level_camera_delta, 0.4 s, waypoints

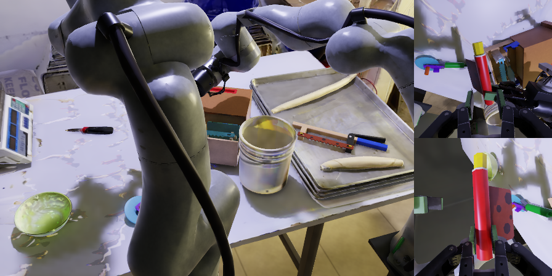R -116 749 1013, -64 29 -71, 33 94 9, 27. L -195 680 1023, 34 94 5, 41 -20 89, 42. Camera 966, -1 64 77, 100 1 0

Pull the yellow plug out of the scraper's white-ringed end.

R630487536551485537474 L572457499536579508500
